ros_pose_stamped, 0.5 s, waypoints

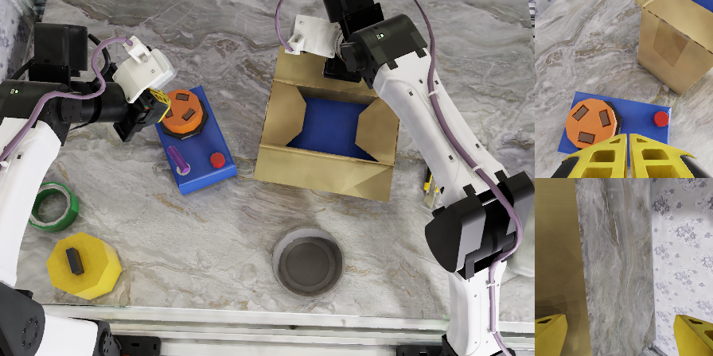R 516 -102 218, 63 1 -78, 77 -13 62, 69. L 379 192 238, 41 -57 -71, -81 -58 -1, 0. Camera -3 -5 935, 35 3 -94, 4 -100 -2
right_pose: {position: {x: 0.5156, y: -0.1024, z: 0.2181}, orientation: {x: 0.709, y: 0.621, z: 0.254, w: 0.217}}
right_gripper: {position: 0.0687}
left_pose: {position: {x: 0.3790, y: 0.1918, z: 0.2379}, orientation: {x: 0.822, y: -0.424, z: 0.339, w: 0.170}}
left_gripper: {position: 0.0000}

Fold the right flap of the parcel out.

right_pose: {position: {x: 0.4886, y: -0.1107, z: 0.2457}, orientation: {x: 0.785, y: 0.505, z: 0.280, w: 0.225}}
right_gripper: {position: 0.0691}
left_pose: {position: {x: 0.3791, y: 0.1918, z: 0.2381}, orientation: {x: 0.822, y: -0.424, z: 0.340, w: 0.170}}
